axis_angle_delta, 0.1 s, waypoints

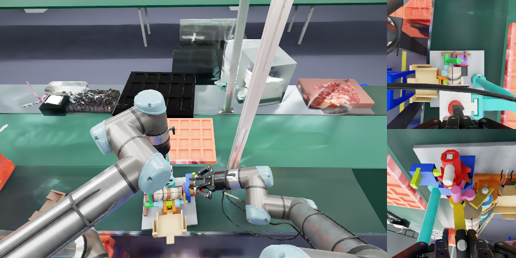R 367 39 174, 11 88 -47, -98 3 -18, 30. L 341 142 330, 0 0 -100, 99 14 0, 1. Camera -59 10 974, 68 4 -73, 5 -100 0

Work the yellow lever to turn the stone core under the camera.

right position: 1.4 0.5 0.4; rotation: 0.15 0.82 -0.56 6.6; gripper: 3.0
left position: 0.0 0.0 0.0; gripper: 0.0
